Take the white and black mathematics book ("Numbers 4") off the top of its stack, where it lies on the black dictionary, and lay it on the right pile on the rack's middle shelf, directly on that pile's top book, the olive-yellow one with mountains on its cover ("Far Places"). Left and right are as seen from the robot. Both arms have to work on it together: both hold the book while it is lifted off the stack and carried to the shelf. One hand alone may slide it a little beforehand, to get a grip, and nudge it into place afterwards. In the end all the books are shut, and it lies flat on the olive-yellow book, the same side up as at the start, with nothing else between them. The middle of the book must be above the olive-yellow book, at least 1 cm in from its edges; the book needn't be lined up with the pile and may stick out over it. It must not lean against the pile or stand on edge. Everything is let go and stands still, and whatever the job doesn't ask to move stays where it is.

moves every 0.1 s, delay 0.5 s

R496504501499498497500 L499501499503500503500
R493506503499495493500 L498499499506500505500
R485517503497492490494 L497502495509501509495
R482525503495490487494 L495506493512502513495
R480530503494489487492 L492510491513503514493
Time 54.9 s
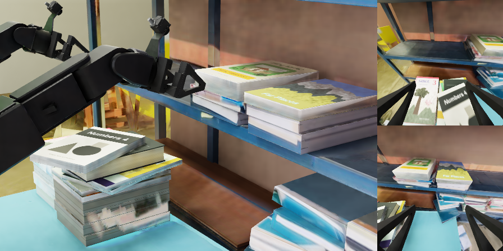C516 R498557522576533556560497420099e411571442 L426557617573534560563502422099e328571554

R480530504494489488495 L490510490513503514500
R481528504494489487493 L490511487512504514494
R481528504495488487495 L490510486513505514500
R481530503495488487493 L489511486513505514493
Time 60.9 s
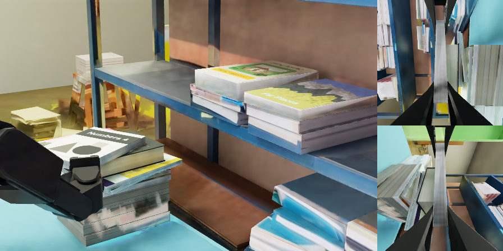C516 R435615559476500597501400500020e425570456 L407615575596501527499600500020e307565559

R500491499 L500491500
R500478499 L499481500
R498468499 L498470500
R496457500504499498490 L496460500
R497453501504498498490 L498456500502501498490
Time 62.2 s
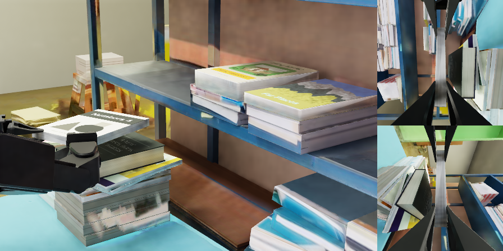C516 R434601560476501597502400502013e424570446 L409601573596501527499600498011e299560561

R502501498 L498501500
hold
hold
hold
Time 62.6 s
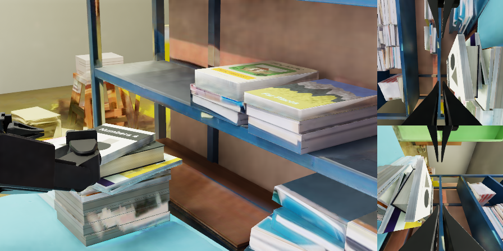C516 R434599560476500597501400500007e424569446 L409600575596501527499600499007e298560562

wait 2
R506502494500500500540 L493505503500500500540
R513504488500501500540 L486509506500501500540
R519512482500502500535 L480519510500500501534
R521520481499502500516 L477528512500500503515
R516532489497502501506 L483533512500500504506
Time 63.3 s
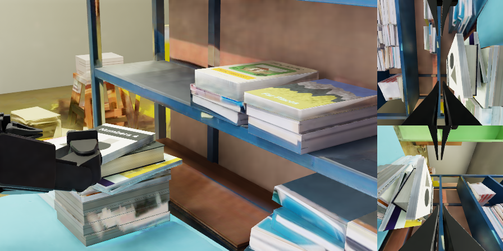C516 R434599560476500597500400500007e425569445 L408600575596501527499600499007e297559562

R515533497497502501500 L490534513500501503500
R509530511498503502500 L505530513
R500525523499503502500 L523523513
R491518533499502503500 L534512506500501499500
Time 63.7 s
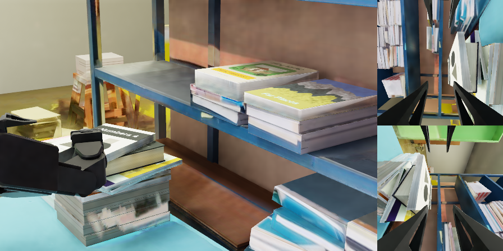C516 R439601554476498597500400498054e427569444 L403602577597498525502600499054e297559563

R490514533 L537508501
R491509526 L529506500
R491507522 L523505500499502500500
R492505513499500500479 L515504496498502500479
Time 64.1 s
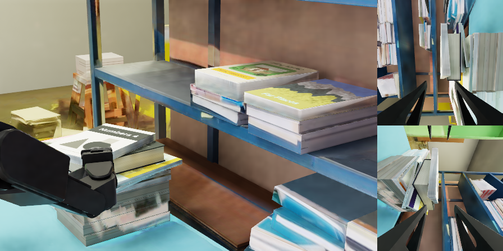C516 R443612556480500598499400499054e429569452 L402613584597501525499600501055e303561565

R493503508500499500479 L511503496498500500479
R493502504500499501488 L508502495499500500488
R494503505 L508501494
R493500506 L508500494
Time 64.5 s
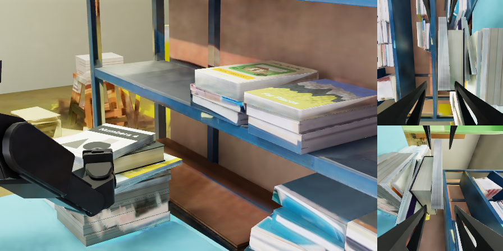C516 R443614565481500598500400500050e429569461 L410614585597500523500600501050e309563567

R493500506 L508500494
R494500504500499501476 L507499495499501499476
R498500502500499500476 L505500498500501499476
R500500500500500500486 L502500500500500500487
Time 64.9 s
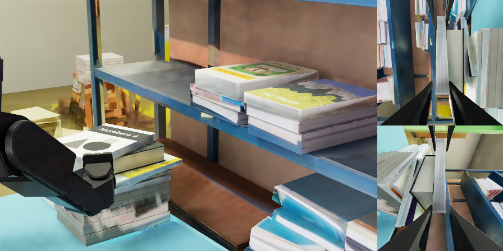C516 R442615565482500598499400500032e429569462 L410615586597501523499600501032e311564567

R501499501500500500490 L501501501500500500490
R500499501500500500490 L501499500500500500490
R500499501501500500490 L501499501500500500490
R500495500 L501495500
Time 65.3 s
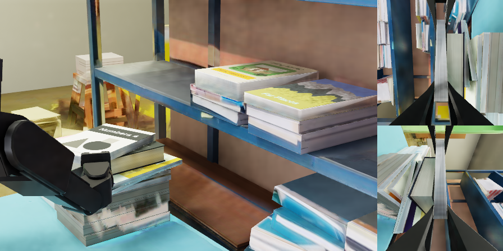C516 R441615566481500598501400501020e429569463 L412615584597500523500600500020e311564567

R500492501 L501492500
R500480500 L500481500
R499467500 L497471499
R495457499503499498490 L496460499
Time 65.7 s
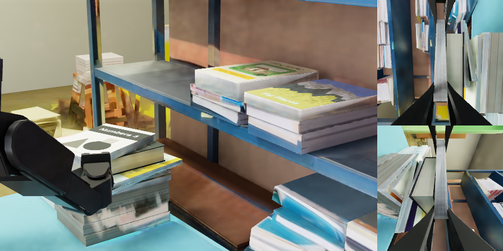C516 R441615566481500598501400500020e429569463 L412615584597501523500600500020e311564567

R495452501504498498490 L496456499501501497490
R496462502505498497490 L498466499502501497490
R496477502505498498490 L498479500502501497490
R495490501503498499490 L497492501
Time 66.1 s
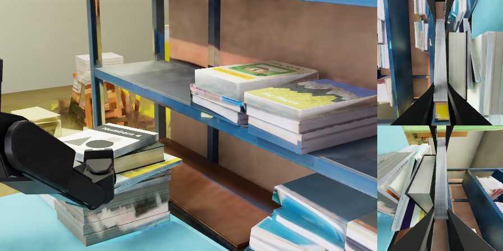C516 R442610566483504598503400504020e429569458 L414610585597504524497600498020e308562568

R495494500 L496495500
R495494500 L496495500
R495494500 L496495500
R495495500 L497496501
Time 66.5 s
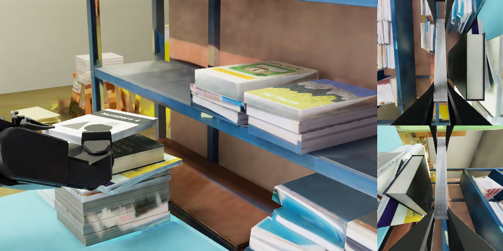C516 R442602566483502598501400502020e428569453 L414602584597502523498600499020e303560570

R497495500 L499497501
R498496500 L499498500
R499497500
R499498500
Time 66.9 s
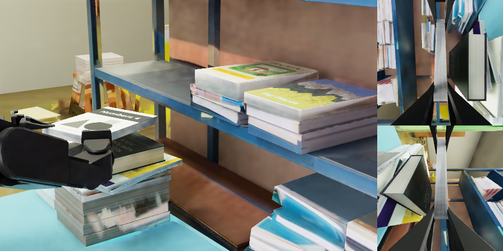C516 R442602566482502598501400502020e428569452 L413601584597502524498600499020e303560570

hold
hold
R505492494500502500490 L506494494500502500490
R510485486500503500490 L512487488500503500490
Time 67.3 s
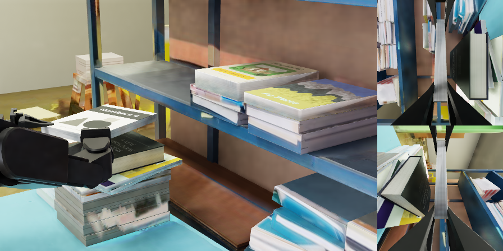C516 R442600566481501598500400501020e428569452 L413600584597501523499600500020e302559570

R519472474501506500490 L523473478500506499490
R525465466501508499490 L530466472499507499490
R529459462502509498490 L533462467500508499490
R531456463502509498490 L537458469501508498490
R533456464502508498490 L539457470500508497490
R533457462502508498490 L540459469500508497490
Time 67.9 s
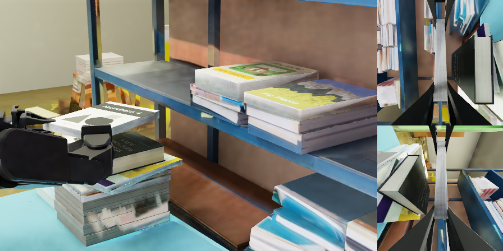C516 R445595559485502599502400502020e429567443 L418594579598502518498600499020e303559571

R534459460501509497490 L540461467499508497490
R534458460501510497490 L540461466499508498490
R533460462501509498490 L539462468500508498490
R532461464501509497490 L538463469500508497490
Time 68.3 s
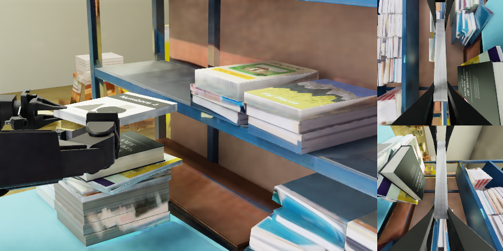C516 R454583547495502600503400502020e429563429 L428582569600503509497600500020e307560572

R529466468501508497490 L535467473500507497490
R528469470501508498490 L533470476499506498490
R527475473500507498490 L532476478499506498490
R527477474500507498490 L532479479499506498490
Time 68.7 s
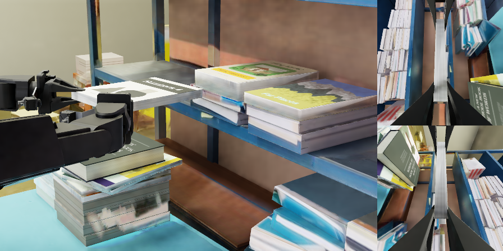C516 R466568530507502600503400502020e431555413 L443568555600503496497600500020e320564574

R529483476500507498490 L534485481499506499490
R531486476500508498490 L535488481499506499490
R533491477499508499490 L537493482499506500490
R534495478499508499490 L539496483499506500490
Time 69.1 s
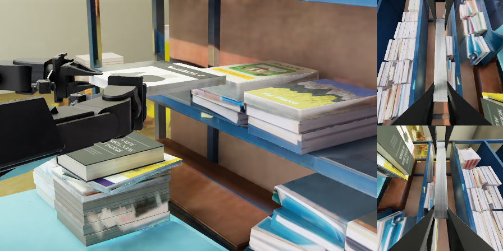C516 R475559520516501599502400500020e432548404 L454558547599502488498600501020e333566574

R536499481499508499490 L541499486499506500490
R537502483499508500490 L542501488499505500490
R540502487499506500490 L542501491499504501490
R541500490499505499490 L542499493499503500490
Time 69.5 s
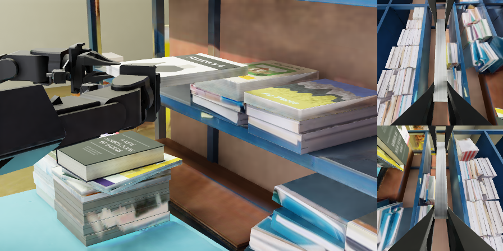C516 R482554513522500597501400500020e433544401 L464554541598501481499600501020e345566574

R543499493499505498490 L543499496499503500490
R543500494499504499490 L543500497
R544501497499504500490 L544501499
R544502499499504500490 L542501501499501500490
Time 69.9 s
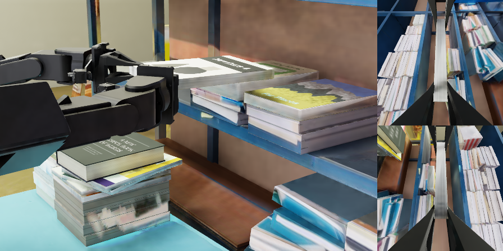C516 R493555508530501596502400500020e434543400 L477554537596501473499600501020e358565574

R544503501499503500490 L542502503
R544504502 L542503504
R545505504500503500490 L541505504e540477501
R543507505500504501490 L540506505e539475502
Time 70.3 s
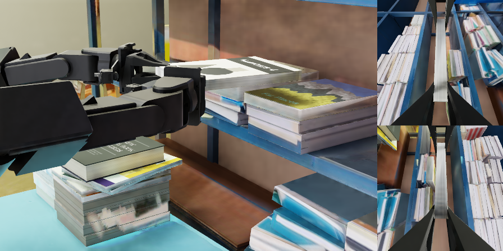C516 R508555508532500595501400500020e441543405 L493554538595500470500600501020e373560573

R530507502500504501490 L527504504
R525510501500503501490 L521509502
R523514501 L518515502
R525515503500504501490 L521514503
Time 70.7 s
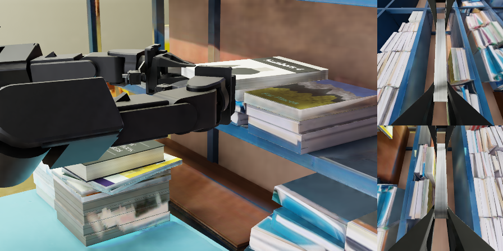C516 R520555509532501595500400501020e448543410 L505555540595499469501600499020e383556573

R520508501500504501490 L516507501e518485500
R515508499500503501490 L511507498e514488501
R512508497501503500490 L507508497
R511508499501503500490 L506508499
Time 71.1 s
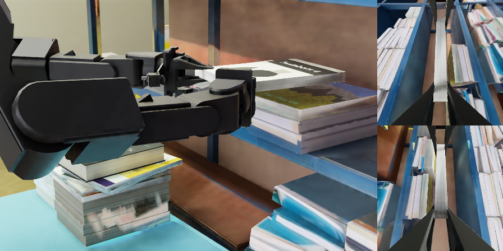C516 R528559512532501595500400501020e453544417 L513559543595500469500600500020e392550573

R511509498500503501490 L506507498
R512506498500503500490 L507505497
R512502497500503500490 L507501496
R511504497500503500490 L506502496e510491501
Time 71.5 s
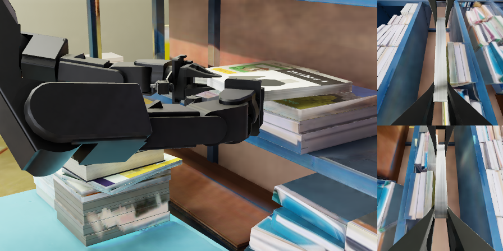C516 R530562513532501595500400501020e454545421 L516562544595500470500600500020e395547573

R510504497501503500490 L505503496e510490501
R510504497501503501490 L505503497
R509503498500503501490 L504503499
R509502498500503501490 L504500498
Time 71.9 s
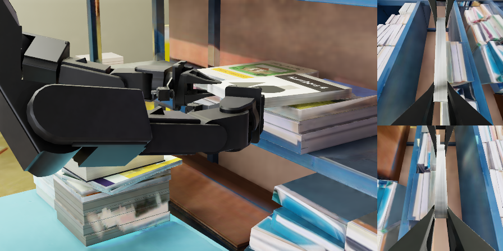C516 R530566513532501595501400501020e455546422 L516566544595500470500600499020e397547572

R509502498500503501490 L503500497
R509502498500503501490 L503500497
R508502498500503501490 L503500498
R507502498500503501490 L503500497
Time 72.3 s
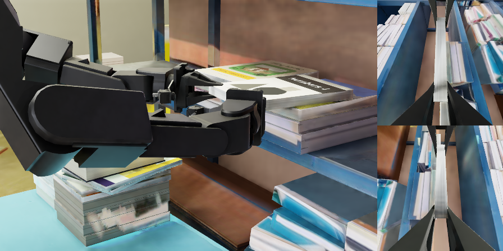C516 R531566513532501595500400501020e455546423 L516566544595500470500600500020e398545572

R505502497 L502500496
R504501497 L501500495
R503501497 L501499495
R503501497 L501500496
R502501498 L500500496
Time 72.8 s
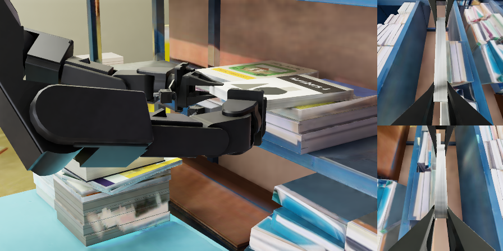C516 R531566513532501595500400501020e455546424 L517566544595500470500600500020e399545573

R502501499 L500500497
R501501499 L499500497
L499501498
hold
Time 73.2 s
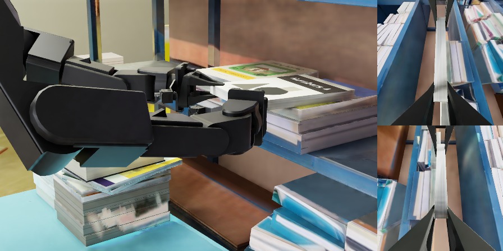C516 R532566513533501594500400500020e455547424 L517566544595500470500600500020e399544572

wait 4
R501501499500500500529 L500500500500500500529
R501501499500500500529 L500500499500500500529
R498500500500499500522 L500499503500499500521
R496501502 L499501509
R496501501 L499502510
R496501501 L499501509
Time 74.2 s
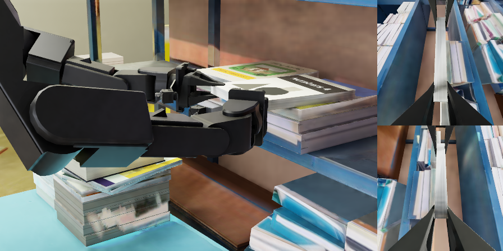C516 R533566513535501594501400500034e455547424 L518566542595500469500600500035e399544572

R497500501 L499502508
R494499489 L488502510
R491498478 L477501511
R489500468 L467501511
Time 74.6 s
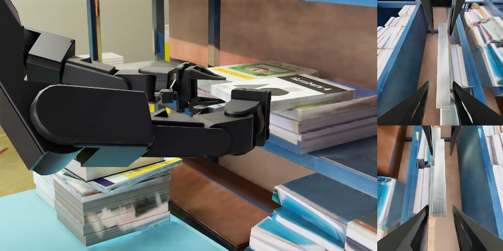C516 R533566512535500594500400500047e455547423 L518566541595500468500600500047e399545572

R493498465 L468502508
R495494473 L475498501
R492485474 L475485499
R490476469 L470478501e472502523
R494480476 L477482501e479500518
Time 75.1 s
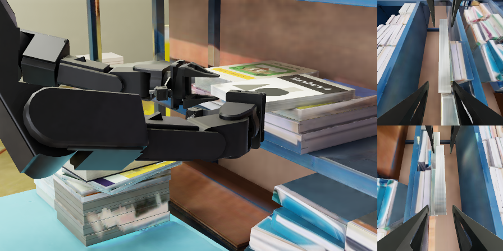C516 R529568507534501594502400500047e452546420 L511566547596501471499600501047e393547577

R499487490 L490493497502502499500
R499495501 L500500491
R499496502 L501501491
R499497501 L501501491
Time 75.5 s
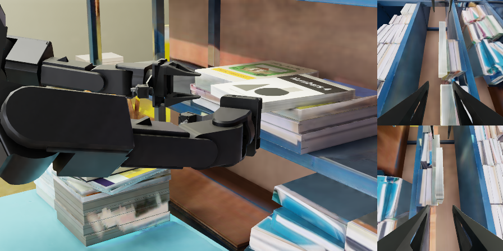C516 R526564495534501594501400500047e449543411 L500561551596500471500600500047e382550584

R500497501 L501501492
R500497501 L500501493
L500502496
L499502498
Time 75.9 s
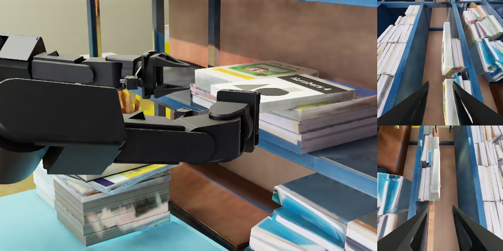C516 R526562493534502594501400501047e447540407 L499561552596501471500600501047e379550587

L500502499
hold
hold
hold
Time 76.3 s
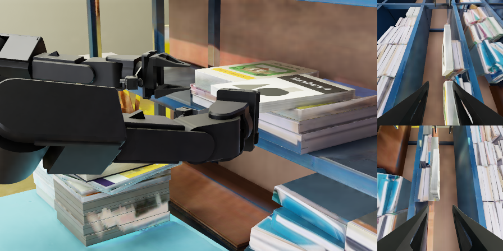C516 R525562494534501594500400501047e447540407 L499560550595500470500600501047e379550587

hold
hold
hold
hold
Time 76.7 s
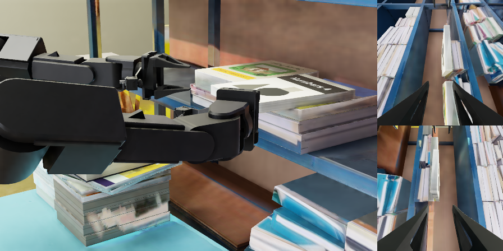C516 R525562494534501594500400501047e447540407 L499561550595500470500600500047e379550586

hold
hold
hold
hold
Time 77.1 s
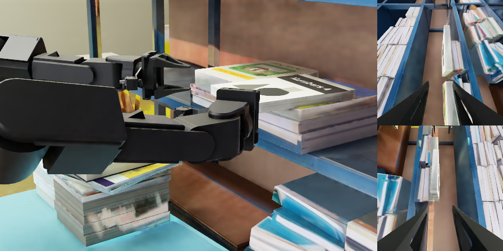C516 R525562494534501594500400501047e447540407 L499561550595500470500600500047e379550586

hold
hold
hold
hold
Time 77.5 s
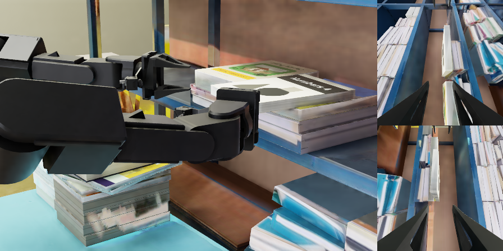C516 R525562494534501594500400501047e447540407 L499561550595500470500600500047e379550586

done
